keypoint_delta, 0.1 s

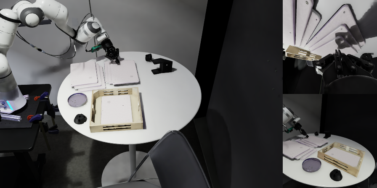R -170 951 1471, 52 72 -46, 60 8 80, 7. Camera 1006, 0 65 76, 100 0 0

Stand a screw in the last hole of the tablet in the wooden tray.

R476486456464512491476514493
